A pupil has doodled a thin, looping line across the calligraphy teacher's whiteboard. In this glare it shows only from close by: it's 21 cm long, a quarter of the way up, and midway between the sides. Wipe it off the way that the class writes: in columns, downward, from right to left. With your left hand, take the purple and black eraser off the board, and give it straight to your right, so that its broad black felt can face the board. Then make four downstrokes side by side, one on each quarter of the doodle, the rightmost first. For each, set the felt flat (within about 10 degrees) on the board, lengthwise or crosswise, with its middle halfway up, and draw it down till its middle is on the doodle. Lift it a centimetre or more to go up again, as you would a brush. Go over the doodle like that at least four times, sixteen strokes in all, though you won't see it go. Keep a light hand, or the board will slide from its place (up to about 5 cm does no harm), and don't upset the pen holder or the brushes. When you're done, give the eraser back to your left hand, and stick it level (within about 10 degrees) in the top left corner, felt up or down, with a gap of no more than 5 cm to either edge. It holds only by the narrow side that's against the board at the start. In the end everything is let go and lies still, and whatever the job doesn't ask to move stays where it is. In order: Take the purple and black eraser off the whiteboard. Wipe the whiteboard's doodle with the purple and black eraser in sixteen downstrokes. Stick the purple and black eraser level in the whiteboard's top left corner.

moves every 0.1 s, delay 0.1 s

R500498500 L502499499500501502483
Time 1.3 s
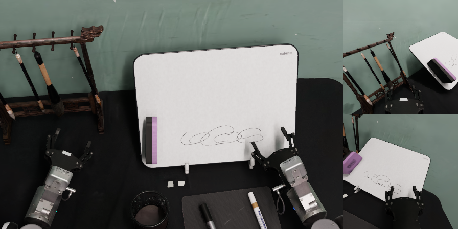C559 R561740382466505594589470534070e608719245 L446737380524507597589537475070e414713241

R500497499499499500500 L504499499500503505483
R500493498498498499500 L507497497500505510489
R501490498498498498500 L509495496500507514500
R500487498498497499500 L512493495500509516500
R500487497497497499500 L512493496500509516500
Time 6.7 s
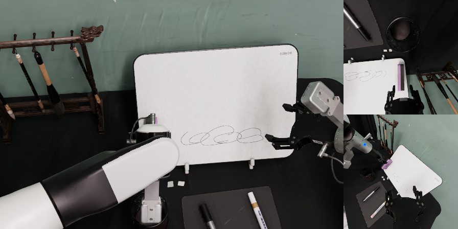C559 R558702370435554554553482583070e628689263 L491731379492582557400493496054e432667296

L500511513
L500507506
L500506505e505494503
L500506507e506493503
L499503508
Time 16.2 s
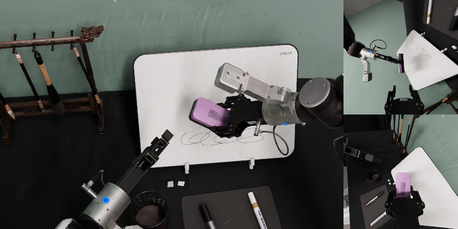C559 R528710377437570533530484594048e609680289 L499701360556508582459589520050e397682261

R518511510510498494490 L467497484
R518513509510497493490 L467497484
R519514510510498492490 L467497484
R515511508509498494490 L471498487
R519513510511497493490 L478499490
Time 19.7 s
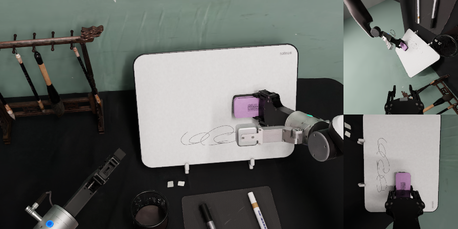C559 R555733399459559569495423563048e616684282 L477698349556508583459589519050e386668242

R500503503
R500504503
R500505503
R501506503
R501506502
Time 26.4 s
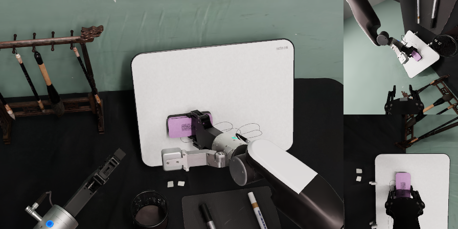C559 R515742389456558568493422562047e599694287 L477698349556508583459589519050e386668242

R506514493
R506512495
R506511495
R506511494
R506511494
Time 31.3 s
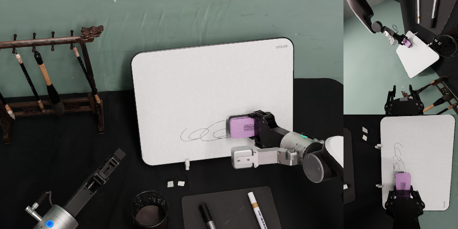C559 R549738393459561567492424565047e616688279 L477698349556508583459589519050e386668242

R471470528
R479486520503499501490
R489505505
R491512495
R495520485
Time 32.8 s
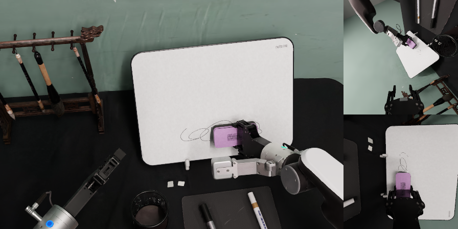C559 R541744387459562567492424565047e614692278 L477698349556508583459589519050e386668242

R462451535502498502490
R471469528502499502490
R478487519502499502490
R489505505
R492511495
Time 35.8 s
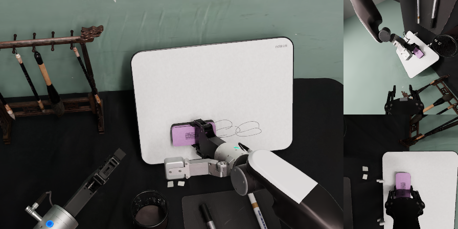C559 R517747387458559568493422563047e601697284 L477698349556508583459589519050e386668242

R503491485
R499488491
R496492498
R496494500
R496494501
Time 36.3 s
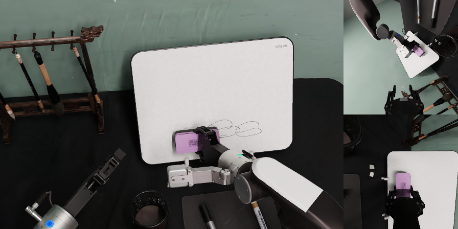C559 R519747383458560568492423563047e603697283 L477698349556508583459589519050e386668242

R496494501
R495494501
R496495500
R496496500
R498497501
R499498501
hold
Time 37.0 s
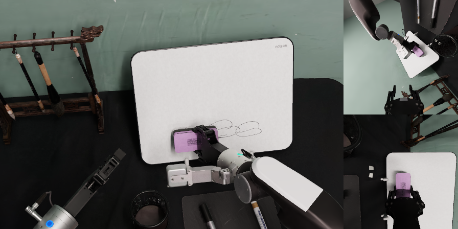C559 R518746383457560568492423563047e604697283 L477698349556508583459589519050e386668242

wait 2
R512493505
R524486509
R529484512
R529485512
R530486513
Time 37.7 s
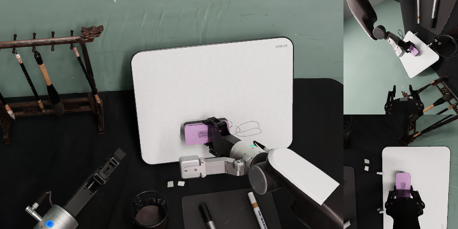C559 R526740386456559568492423563047e608694282 L477698349556508583459589519050e386668242

R534485515
R533486516
R533487518
R533488518
R532488519
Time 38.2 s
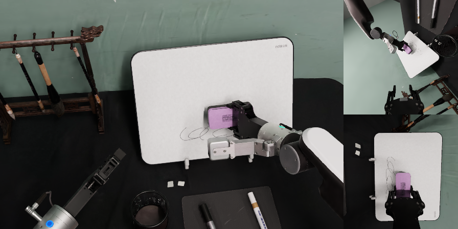C559 R542733394457559568492423563047e612689282 L477698349556508583459589519050e386668242

R532489521
R531490520
R522497518
R512503515
R504513504
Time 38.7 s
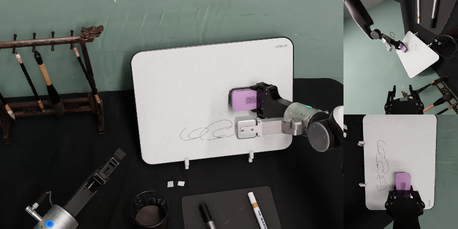C559 R554730404457559568493423563047e613686283 L477698349556508583459589519050e386668242

R502519495
R503529483
R505532477
R506529480
R505528481
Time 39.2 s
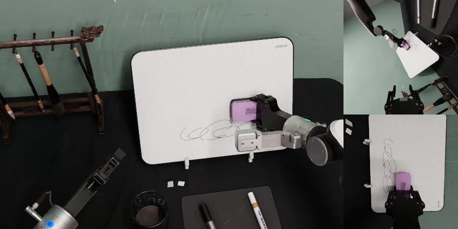C559 R554738399456558569493422562047e614689280 L477698349556508583459589519050e386668242

R505532477
R505528480
R504512483
R502498483
R489479498
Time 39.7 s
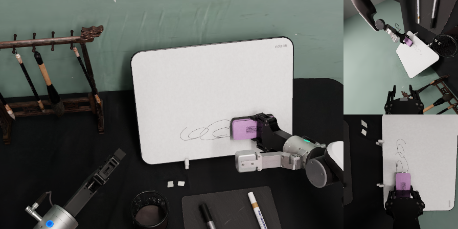C559 R555746390457559568493422562047e617691276 L477698349556508583459589519050e386668242

R478466514
R468456528
R469460533
R478478526
R487495518
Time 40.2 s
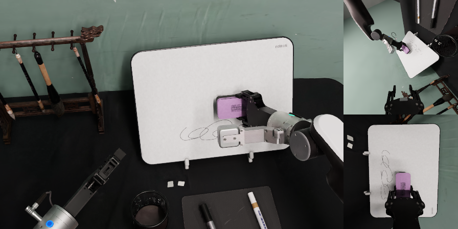C559 R543731399457559568493423563047e611688284 L477698349556508583459589519050e386668242

R496513504
R499520494
R502529483
R505533477
R505528481
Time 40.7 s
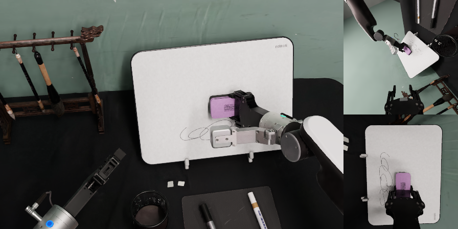C559 R541736399456558569493422562047e608690284 L477698349556508583459589519050e386668242

R506529480
R506533477
R506528481
R504512483
R503499482
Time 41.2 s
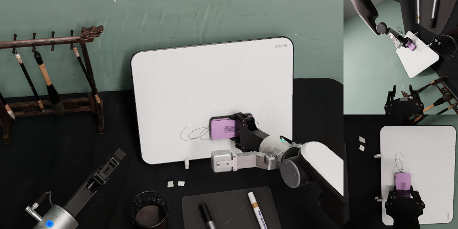C559 R542746390457559569493422562047e611693280 L477698349556508583459589519050e386668242

R489480498
R477466515
R468456528
R469459532
R479479526
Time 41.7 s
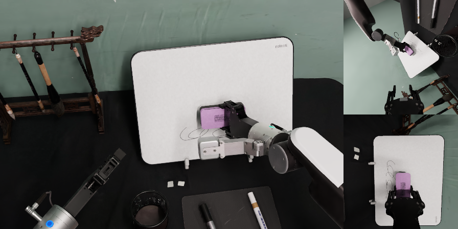C559 R531732396457560568492423563047e607690285 L477698349556508583459589519050e386668242

R487495518
R496513504
R499519494
R502529483
R504533478e509518484
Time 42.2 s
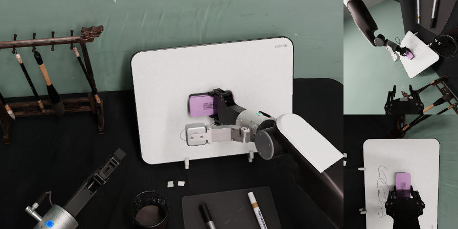C559 R527734399457558569493422562047e602691288 L477698349556508583459589519050e386668242

R505528481e507515487
R506529480
R508532478
R507527482
R504512483
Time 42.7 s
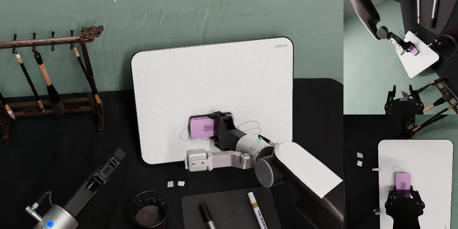C559 R528746390456558569493422562047e605696283 L477698349556508583459589519050e386668242

R502499483
R488479498
R477466514
R469457528
R469460533
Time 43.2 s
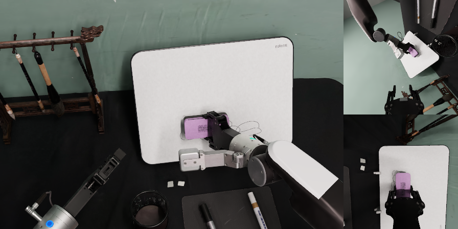C559 R521736392457560568492423563047e603694285 L477698349556508583459589519050e386668242

R478478526
R486495517
R497513504
R499520494
R502528483
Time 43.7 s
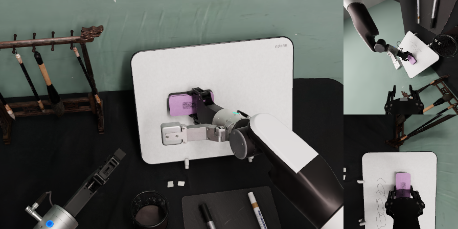C559 R515732399457559569493422562047e594691291 L477698349556508583459589519050e386668242

R505532478
R505528482
R505525484
R506524484
R506524485
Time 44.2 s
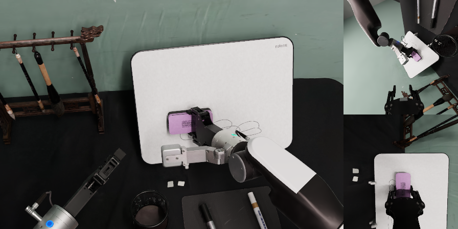C559 R515741391456558569493422562047e597696287 L477698349556508583459589519050e386668242

R505520488
R505517490
R508508487
R510499484
R506497490
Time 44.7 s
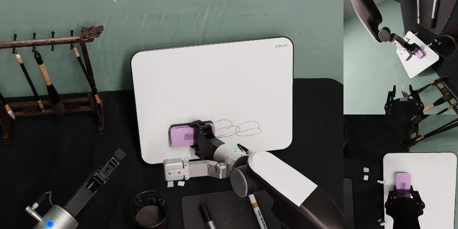C559 R517746386457559568493422562047e600699284 L477698349556508583459589519050e386668242

R503500496
R502502499
R502502499
R502502499
R502502499
R502502500
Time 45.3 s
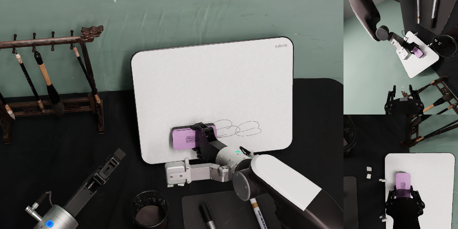C559 R517745384457559568492422563047e602698283 L477698349556508583459589519050e386668242

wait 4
R513493504
R525486509
R527482512
R526482512
R527483512
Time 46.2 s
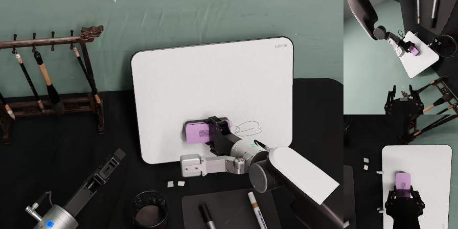C559 R527741387457560568492423563047e607695282 L477698349556508583459589519050e386668242

R531482515
R531484516
R531484518
R530485518
R529486520
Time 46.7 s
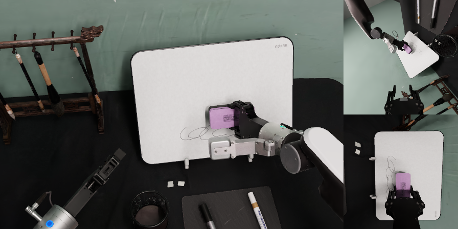C559 R541734394457560568492423563047e612690281 L477698349556508583459589519050e386668242

R529487521
R528487520
R519494518
R511501516
R502510505
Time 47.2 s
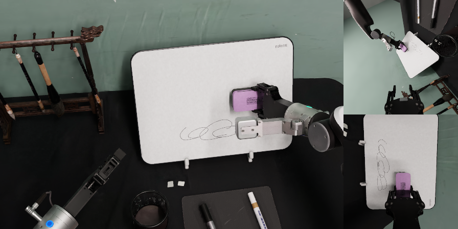C559 R554730403458560568493423563047e612687283 L477698349556508583459589519050e386668242

R499516495
R499526484
R502530479
R503527482
R503528480
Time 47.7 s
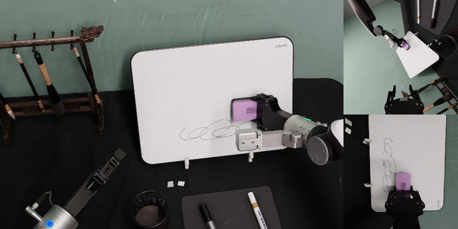C559 R554738399457558569493422562047e614690280 L477698349556508583459589519050e386668242

R504531477
R503526481
R501509484
R499495484
R486477499
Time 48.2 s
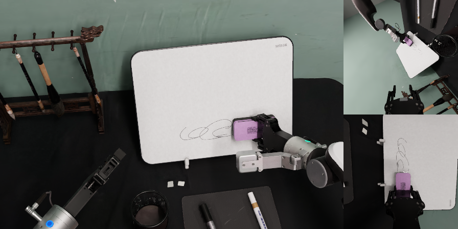C559 R555746389458560568492423563047e616692276 L477698349556508583459589519050e386668242

R475463516
R465454529
R466457534
R475476527
R484493519
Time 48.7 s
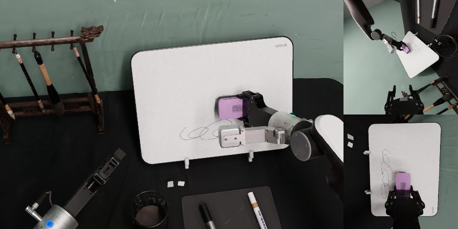C559 R544731399458560568493423563047e611689283 L477698349556508583459589519050e386668242

R493511504
R496517495
R500526484
R502530478
R502526481
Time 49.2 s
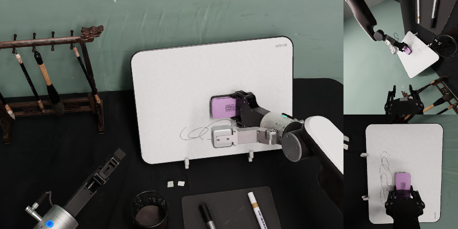C559 R541736399457558569493422562047e608691284 L477698349556508583459589519050e386668242

R503527481
R504530478
R503526482
R501510484
R499497483
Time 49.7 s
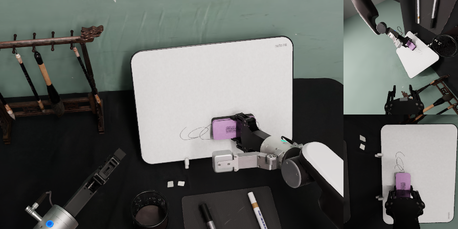C559 R543747390457559568493422563047e611694279 L477698349556508583459589519050e386668242

R486477498
R474463515
R466454529
R466457534
R475476527
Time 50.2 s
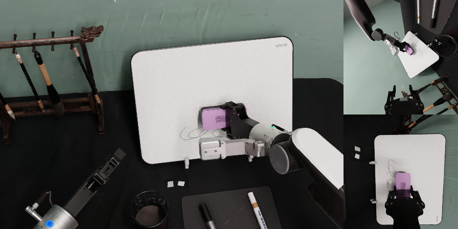C559 R532732397458560568492423564047e607692284 L477698349556508583459589519050e386668242

R483493519
R494511505
R497517495
R500526484
R502532477
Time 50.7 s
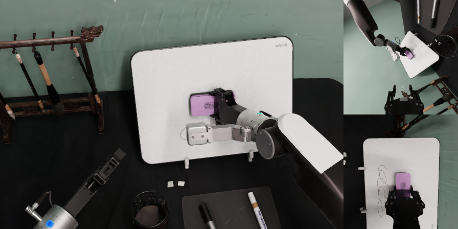C559 R528733400457558569493422562047e601691288 L477698349556508583459589519050e386668242

R503528480
R504529480
R504531478
R504527482
R502510484
